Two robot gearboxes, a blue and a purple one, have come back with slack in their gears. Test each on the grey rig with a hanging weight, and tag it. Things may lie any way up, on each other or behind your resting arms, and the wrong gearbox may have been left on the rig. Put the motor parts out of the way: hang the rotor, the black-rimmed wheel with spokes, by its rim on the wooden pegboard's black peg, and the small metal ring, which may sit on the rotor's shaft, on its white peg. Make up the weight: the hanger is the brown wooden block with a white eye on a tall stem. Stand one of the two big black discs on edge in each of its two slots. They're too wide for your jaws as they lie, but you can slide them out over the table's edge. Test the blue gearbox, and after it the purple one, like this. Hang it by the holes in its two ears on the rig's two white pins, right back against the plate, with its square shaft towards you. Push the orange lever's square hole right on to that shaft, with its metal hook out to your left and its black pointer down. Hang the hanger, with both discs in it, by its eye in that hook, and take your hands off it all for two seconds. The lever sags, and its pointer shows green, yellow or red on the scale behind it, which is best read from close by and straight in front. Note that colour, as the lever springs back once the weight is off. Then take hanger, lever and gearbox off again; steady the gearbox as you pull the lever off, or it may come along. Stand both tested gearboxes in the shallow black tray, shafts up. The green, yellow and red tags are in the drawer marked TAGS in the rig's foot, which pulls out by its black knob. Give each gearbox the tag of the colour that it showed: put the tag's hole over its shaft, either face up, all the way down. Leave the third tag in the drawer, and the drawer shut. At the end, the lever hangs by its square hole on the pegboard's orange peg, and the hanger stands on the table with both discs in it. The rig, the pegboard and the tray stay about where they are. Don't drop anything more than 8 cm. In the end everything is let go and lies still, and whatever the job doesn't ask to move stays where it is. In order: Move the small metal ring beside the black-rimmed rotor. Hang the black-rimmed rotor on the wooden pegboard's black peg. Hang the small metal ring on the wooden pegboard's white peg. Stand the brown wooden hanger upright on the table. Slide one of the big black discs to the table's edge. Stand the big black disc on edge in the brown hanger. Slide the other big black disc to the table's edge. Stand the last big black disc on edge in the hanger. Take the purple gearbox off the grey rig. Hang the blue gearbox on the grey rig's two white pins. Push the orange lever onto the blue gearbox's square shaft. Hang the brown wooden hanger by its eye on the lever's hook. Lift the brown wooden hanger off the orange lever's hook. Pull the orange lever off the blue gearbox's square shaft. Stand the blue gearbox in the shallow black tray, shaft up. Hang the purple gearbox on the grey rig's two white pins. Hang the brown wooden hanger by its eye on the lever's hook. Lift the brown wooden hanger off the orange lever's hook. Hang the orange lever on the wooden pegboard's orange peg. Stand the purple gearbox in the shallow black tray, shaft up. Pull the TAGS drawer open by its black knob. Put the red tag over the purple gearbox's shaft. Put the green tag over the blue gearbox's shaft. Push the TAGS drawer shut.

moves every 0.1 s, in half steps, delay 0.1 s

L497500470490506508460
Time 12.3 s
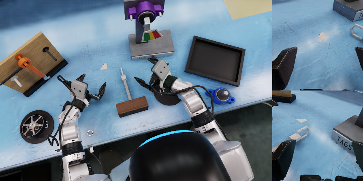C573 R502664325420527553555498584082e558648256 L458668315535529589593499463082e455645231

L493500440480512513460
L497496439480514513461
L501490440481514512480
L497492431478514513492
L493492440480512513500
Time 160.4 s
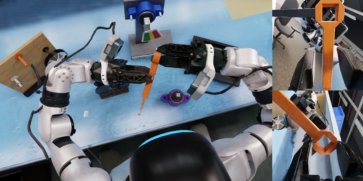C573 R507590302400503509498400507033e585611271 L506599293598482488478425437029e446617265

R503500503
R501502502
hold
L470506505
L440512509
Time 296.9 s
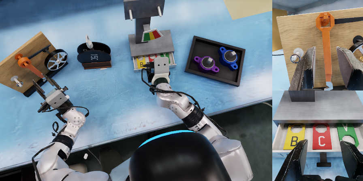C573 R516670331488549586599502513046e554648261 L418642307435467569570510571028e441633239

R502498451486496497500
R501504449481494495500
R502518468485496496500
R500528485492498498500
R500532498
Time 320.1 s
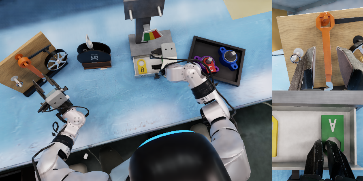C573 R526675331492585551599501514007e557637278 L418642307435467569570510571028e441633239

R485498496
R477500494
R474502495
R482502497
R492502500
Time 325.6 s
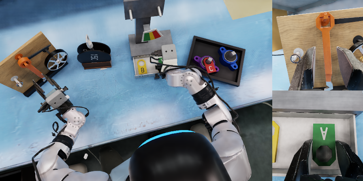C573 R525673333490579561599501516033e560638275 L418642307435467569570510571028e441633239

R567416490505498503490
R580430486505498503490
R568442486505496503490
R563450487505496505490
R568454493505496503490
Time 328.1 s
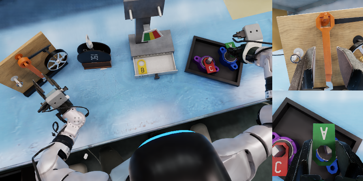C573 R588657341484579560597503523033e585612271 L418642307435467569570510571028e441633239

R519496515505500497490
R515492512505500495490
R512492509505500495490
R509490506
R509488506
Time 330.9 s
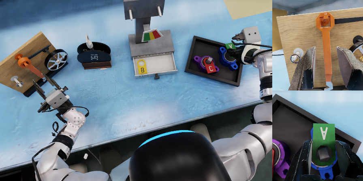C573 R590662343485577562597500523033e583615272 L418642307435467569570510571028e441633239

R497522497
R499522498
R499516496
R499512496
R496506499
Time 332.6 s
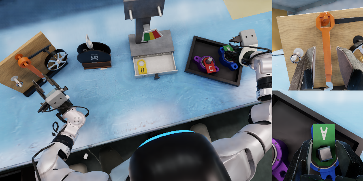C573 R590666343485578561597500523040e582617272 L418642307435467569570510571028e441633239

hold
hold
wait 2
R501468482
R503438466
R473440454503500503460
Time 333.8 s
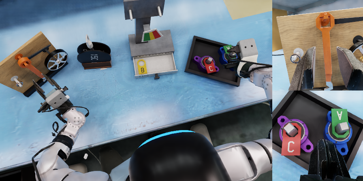C573 R581657328487576563598499522000e590614257 L418642307435467569570510571028e441633239

R450480471509502504500
R450484469510502502500
R445492463508504502500
R432500451507502504500
R451498467
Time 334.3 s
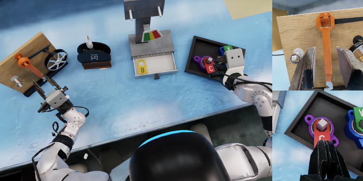C573 R568655321486571569598500520000e589621250 L418642307435467569570510571028e441633239

R450504471506502501500
R442510470506504501500
R423518464505502503500
R443514473
R442520477503500503500
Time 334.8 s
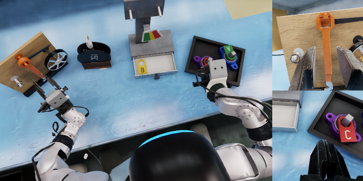C573 R555656315487567573598500518000e586629248 L418642307435467569570510571028e441633239

R437528482504502501500e461550500
R424532481506502501500
R444526484
R446528484502502499500
R437532488504502501500
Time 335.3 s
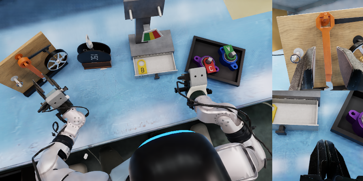C573 R542660312487563576599500517000e577639248 L418642307435467569570510571028e441633239

R424536489506500501500
R445532490
R451526489504500499500
R455522490
R455520490
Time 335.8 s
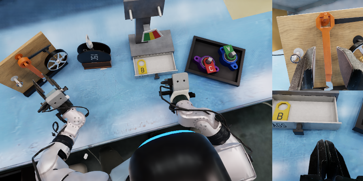C573 R529666312488560579599500515000e568645249 L418642307435467569570510571028e441633239

R461518490502500500500
R466516489
R471512491
R473508491
R473508491501498504500
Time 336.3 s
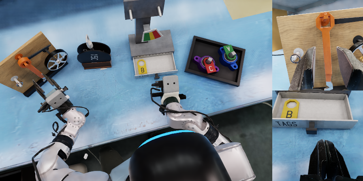C573 R524669311489559580599499514000e563647249 L418642307435467569570510571028e441633239

R474508489
R474508489
R478506490
R482504491
R486500490
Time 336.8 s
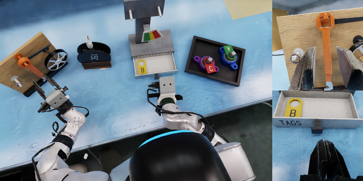C573 R521670311490558581599499514000e561648249 L418642307435467569570510571028e441633239

R486500490
R486500490
R486500490
R492500492
R495500495
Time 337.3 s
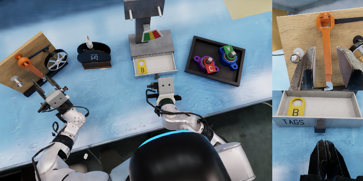C573 R520671311488558581599500514000e561648249 L418642307435467569570510571028e441633239

R497500497
hold
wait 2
R497506512
R494512525502500500500
R493512544
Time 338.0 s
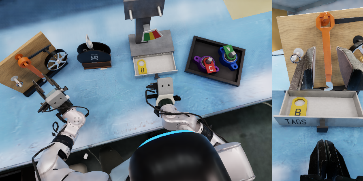C573 R519671311487558581599501515000e560648250 L418642307435467569570510571028e441633239

R494510554
R494506563
R496506563
R499504562
R498504555498502501500
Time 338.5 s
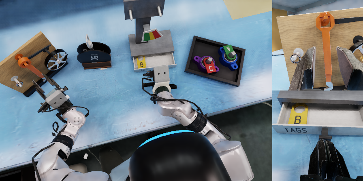C573 R517672323487556582599500516000e557648258 L418642307435467569570510571028e441633239

R501504546
R501502537
R500498533
R499496529
R500496523
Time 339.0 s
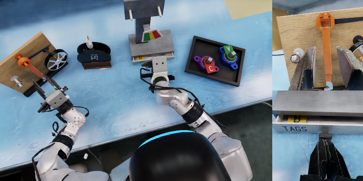C573 R515673331487557581599500515000e554646264 L418642307435467569570510571028e441633239

R500496523
R500494525
R500492525
R498492522
R500492516
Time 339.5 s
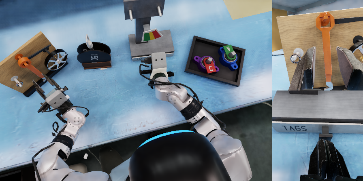C573 R515673335487558580599500515000e553646266 L418642307435467569570510571028e441633239

R501494511
R500492508
R500492508
R500492508
R500492508
R502492509
R502492507
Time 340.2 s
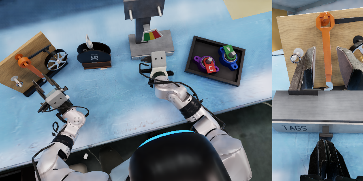C573 R515674335487558580599501515000e552645267 L418642307435467569570510571028e441633239

R500492506
R500492506
R502492507
R500492506
R500492506
R500492506
R500492506
R500492506
R504480483504500501540
R507470465504500501540
R502470459502498500530
R503464447496498499511
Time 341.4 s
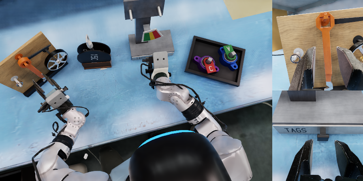C573 R516669333487556582599502514035e553646265 L418642307435467569570510571028e441633239

R508446438
R505458450
R501482471
R500506485
R501512490
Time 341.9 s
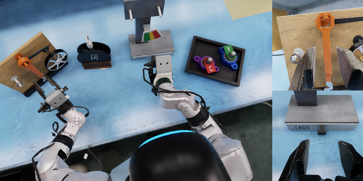C573 R517660326487555582599502514041e554647263 L418642307435467569570510571028e441633239

R501512490
R501512490
R498508491
R497504495
R499504498
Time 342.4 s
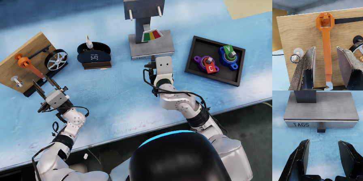C573 R517661325487557581599502514041e555647262 L418642307435467569570510571028e441633239

hold
hold
hold
hold
hold
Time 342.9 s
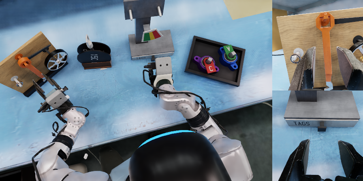C573 R517662324487557581599502515041e555647262 L418642307435467569570510571028e441633239

hold
hold
hold
hold
hold
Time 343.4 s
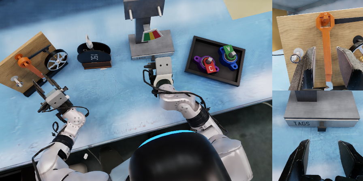C573 R517662325487557581599502515041e555647262 L418642307435467569570510571028e441633239

hold
hold
hold
hold
hold
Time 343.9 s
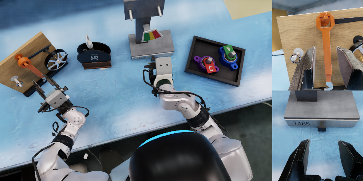C573 R517662325487557581599502515041e555647262 L418642307435467569570510571028e441633239

done
